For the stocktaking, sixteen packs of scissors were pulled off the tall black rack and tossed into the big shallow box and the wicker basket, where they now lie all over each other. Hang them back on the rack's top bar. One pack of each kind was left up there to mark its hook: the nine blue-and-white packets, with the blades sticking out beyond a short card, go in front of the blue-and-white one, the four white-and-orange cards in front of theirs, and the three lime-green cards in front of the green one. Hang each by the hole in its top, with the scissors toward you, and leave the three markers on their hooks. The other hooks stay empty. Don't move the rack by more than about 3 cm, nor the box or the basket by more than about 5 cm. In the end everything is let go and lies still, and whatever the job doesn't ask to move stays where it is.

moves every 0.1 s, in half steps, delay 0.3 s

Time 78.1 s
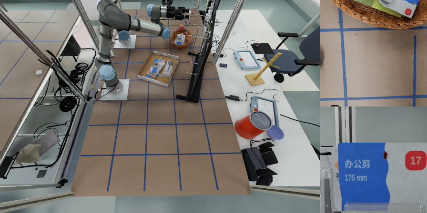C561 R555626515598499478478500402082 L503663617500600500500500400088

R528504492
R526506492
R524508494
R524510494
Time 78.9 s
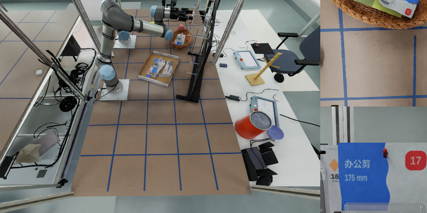C561 R562628513598499478478500402082 L503663617500600500500500400088

R542502487500504500490
R536502489
R538502489500506500490
R538502487
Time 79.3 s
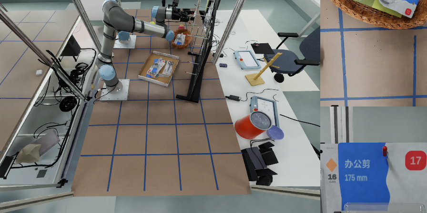C561 R565628512597499478478500403082 L503663617500600500500500400088

R538502487500506500490
R536500487
R536500487
R532500489502504500490
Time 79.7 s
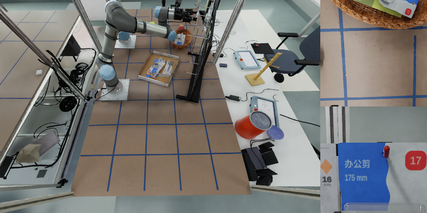C561 R570628511597499476476500403082 L503663617500600500500500400088

R530502489
R528502492
R526502492
R524500492
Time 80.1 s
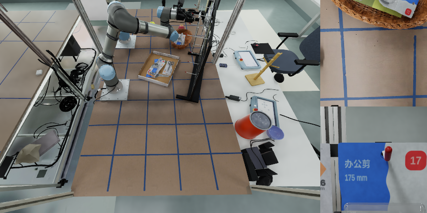C561 R574628509597499474474500403082 L503663617500600500500500400088

R520500494500502500490
R518500494
R516500496
R514500496
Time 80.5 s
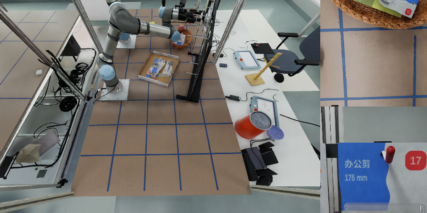C561 R577628508596499473473500404082 L503663617500600500500500400088

R514500496
R512502496
R512502496
R512502496
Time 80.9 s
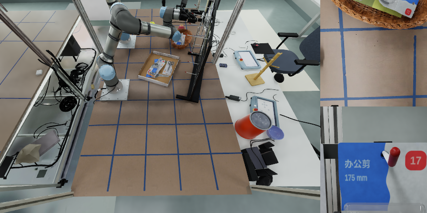C561 R579628508596499473473500404082 L503663617500600500500500400088

R510500496
R510500496
R510500498
R510500498
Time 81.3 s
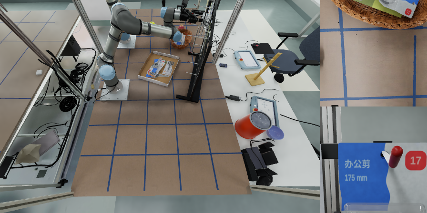C561 R580629507596499473473500404082 L503663617500600500500500400088

R510500498
R508500498
R508500498
R508500498
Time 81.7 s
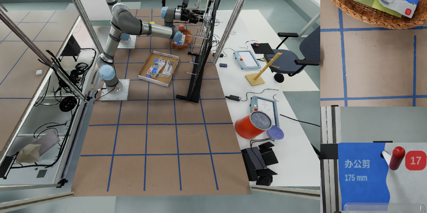C561 R581629507596499473473500404082 L503663617500600500500500400088

R508500498
R508500498
R506500498
R504500498
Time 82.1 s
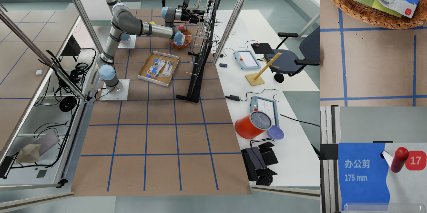C561 R582629507596499473473500404082 L503663617500600500500500400088

hold
hold
hold
R500502500500500500514
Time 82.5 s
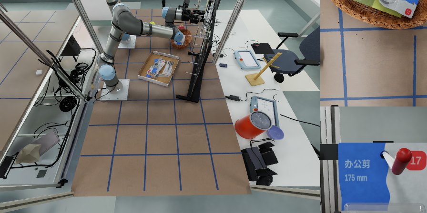C561 R582629507596499473473500404082 L503663617500600500500500400088

R500504500500500500507
R498504500500500500507
R496504502500500500507
R496502502500500500507
R496502502
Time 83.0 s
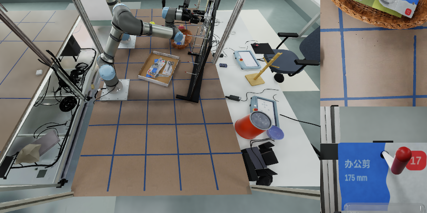C561 R583629507596499473473500404082 L503663617500600500500500400088

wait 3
R480500506502500502500
R438500519508500506500
R381502530516500512500
R329506537522500518500
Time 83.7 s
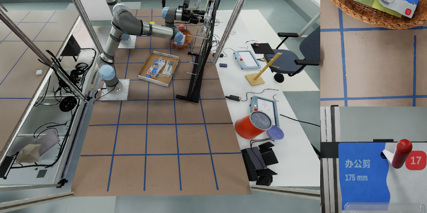C561 R582629507596499473473500404088 L503663617500600500500500400088

R303512533524500520500
R320512525520500518500
R368510514514500512500
R418506505508500508500
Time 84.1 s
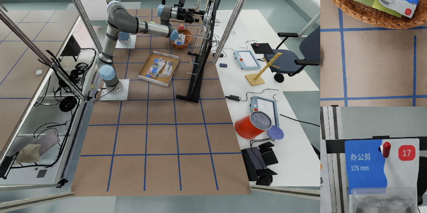C561 R568630511596506473473505404088 L503663617500600500500500400088

R456504503504500504500
R480502500
R490500500
R496498500
